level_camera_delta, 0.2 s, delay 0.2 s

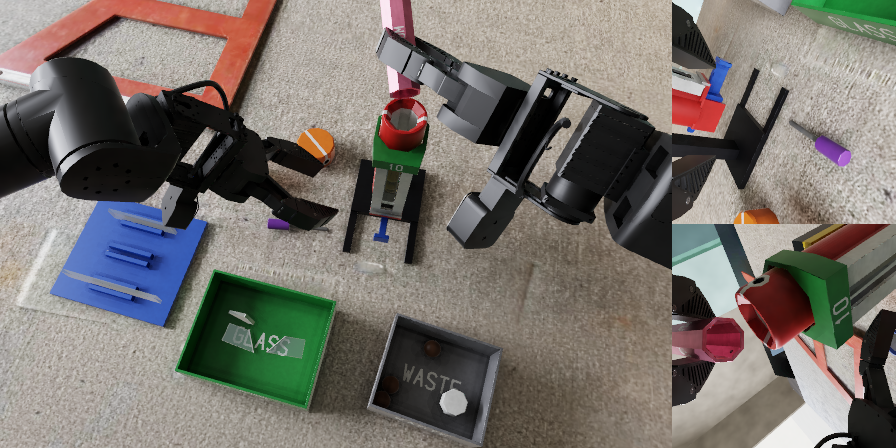R 71 437 411, -49 34 80, -79 -55 -26, 33. L -15 648 340, 74 66 6, -25 19 95, 81. Camera 761, 0 91 41, 100 0 0

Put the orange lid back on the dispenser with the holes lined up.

R502494492520500502486 L485531601519511488501
